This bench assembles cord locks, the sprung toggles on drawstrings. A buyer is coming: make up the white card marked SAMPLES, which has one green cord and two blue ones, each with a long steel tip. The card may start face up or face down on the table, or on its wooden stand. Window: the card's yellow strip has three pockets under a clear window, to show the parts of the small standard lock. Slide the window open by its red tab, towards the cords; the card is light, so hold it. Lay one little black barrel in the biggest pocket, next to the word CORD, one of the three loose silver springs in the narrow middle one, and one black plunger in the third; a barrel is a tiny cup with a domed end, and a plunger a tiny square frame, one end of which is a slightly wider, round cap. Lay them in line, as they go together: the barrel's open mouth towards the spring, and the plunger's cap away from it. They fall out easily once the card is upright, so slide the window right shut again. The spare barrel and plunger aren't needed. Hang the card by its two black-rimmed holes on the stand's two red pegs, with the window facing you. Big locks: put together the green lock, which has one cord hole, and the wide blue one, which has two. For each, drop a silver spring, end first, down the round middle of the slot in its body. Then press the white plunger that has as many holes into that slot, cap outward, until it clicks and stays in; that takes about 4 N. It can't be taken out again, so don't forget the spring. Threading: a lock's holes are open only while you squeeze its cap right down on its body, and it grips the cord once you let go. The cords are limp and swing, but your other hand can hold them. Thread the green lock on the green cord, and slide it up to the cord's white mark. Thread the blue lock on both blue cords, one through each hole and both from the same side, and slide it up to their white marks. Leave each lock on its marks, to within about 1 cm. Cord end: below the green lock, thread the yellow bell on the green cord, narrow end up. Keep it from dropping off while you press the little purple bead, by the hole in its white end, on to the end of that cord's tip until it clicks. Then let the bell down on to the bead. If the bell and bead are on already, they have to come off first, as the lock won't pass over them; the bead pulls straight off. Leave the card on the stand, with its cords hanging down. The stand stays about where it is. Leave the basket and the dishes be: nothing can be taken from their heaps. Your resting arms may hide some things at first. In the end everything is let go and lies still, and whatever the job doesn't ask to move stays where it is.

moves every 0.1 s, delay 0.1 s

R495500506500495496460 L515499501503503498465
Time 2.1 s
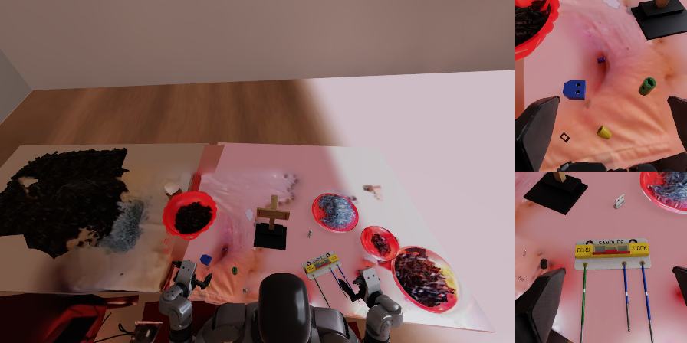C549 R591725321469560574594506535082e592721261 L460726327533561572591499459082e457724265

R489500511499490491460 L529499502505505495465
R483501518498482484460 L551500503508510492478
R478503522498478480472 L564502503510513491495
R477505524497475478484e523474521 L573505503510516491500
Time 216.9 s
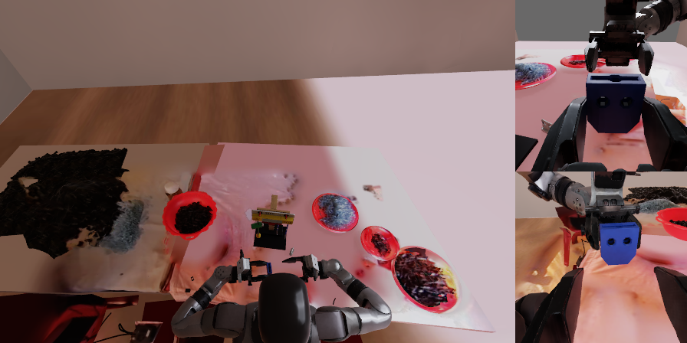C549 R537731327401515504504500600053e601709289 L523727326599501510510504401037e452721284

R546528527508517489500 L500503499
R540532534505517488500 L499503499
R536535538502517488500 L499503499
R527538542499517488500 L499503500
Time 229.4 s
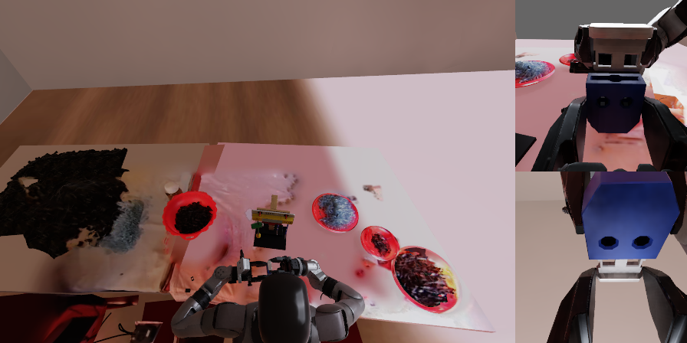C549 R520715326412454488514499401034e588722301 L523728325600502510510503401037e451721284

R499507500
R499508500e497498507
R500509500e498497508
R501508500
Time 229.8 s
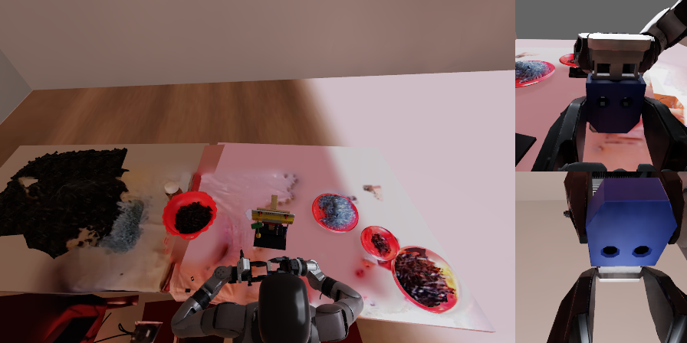C549 R520717326412454487515500401034e587722302 L523728325600502510510503401037e451721284

R501507501
R500504500
R500503500
R500502500
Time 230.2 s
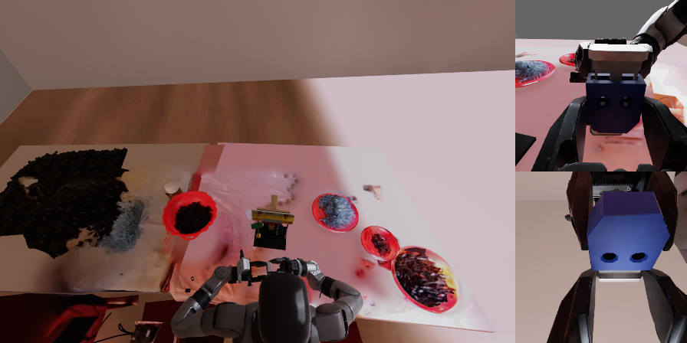C549 R520718326412454488515499401034e586722303 L523728325600502510510503401037e451721284

R500502500
R500502500
R500502500
R500502500
R500502500
R500502500
hold
R500501500500500500540
R500501500500500500540
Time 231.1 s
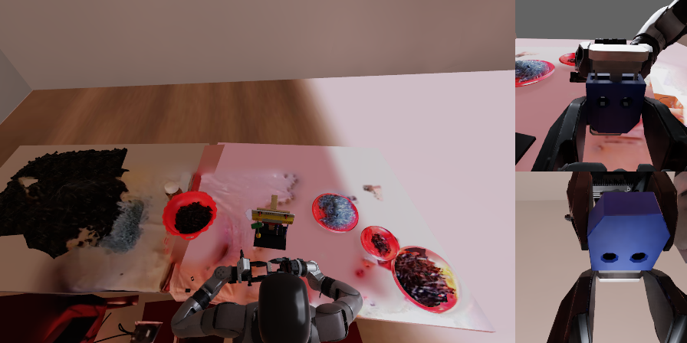C549 R520719326412454488514499401044e586722303 L523728325600502510510503401037e451721284

R499501500500500500537
R499500500499500500517
R499500500499500500506
hold
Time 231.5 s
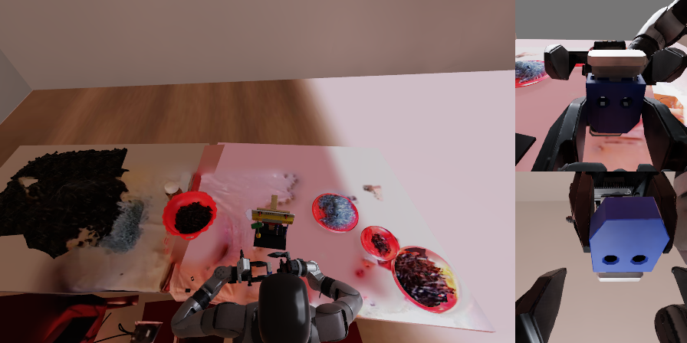C549 R520719326412454488514499401080e586722303 L523728325600502510510503401037e451721284

hold
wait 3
R507498500
R514497501501500500500
R529494512497504505500
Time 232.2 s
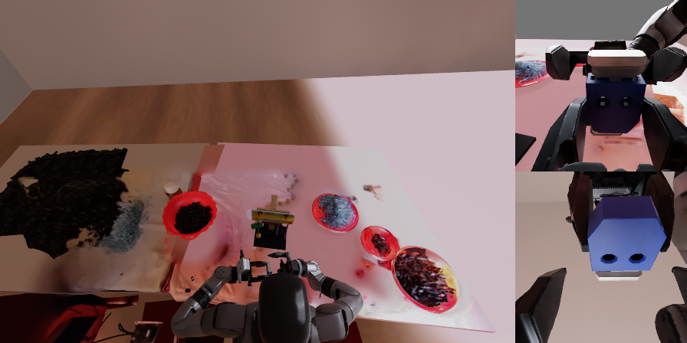C549 R522719326412455488515498401081e587722302 L523728325600502510510503401037e451721284

R539490523494509509500
R543482538488516514500
R542474546485520518500
R541469549483522521500
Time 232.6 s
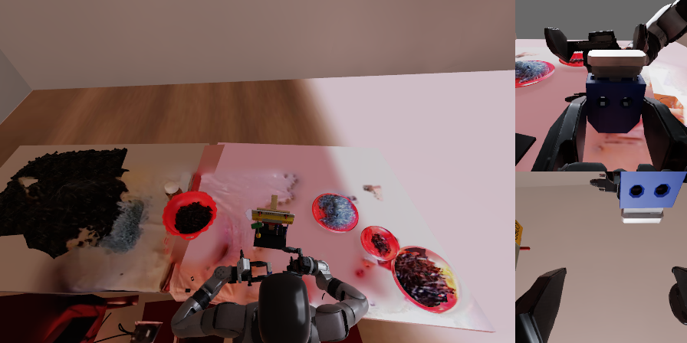C549 R535714336419442507501487401081e591720299 L523728325600502510510503401037e451721284

R543468549482523522500
R549470547482523522500
R555472544482522523500
R562475540483521524500
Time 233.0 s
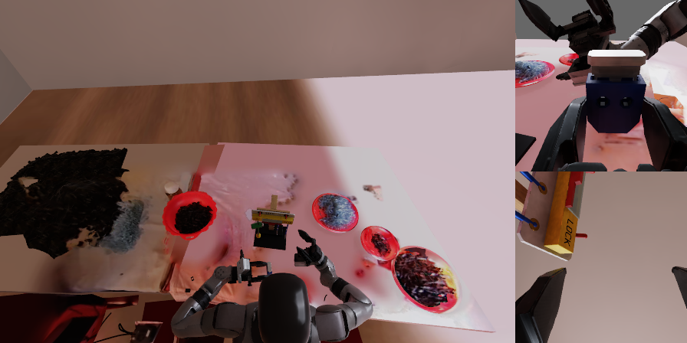C549 R552705352442429541481463409081e594718296 L523728325600502510510503401037e451721284

R566476536483521525500
R569478531484519526500
R571478527484518527500
R569481521485515528500
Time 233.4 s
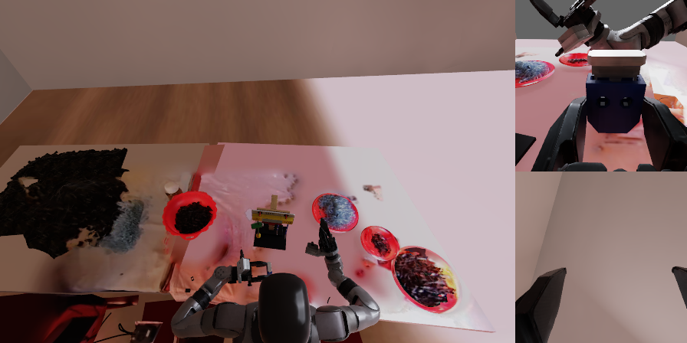C549 R575699364477429567476437426081e597715293 L523728325600502510510503401037e451721284

R565482516485513530500
R558485512486509531500
R551489509486506532500
R539496507486502532500
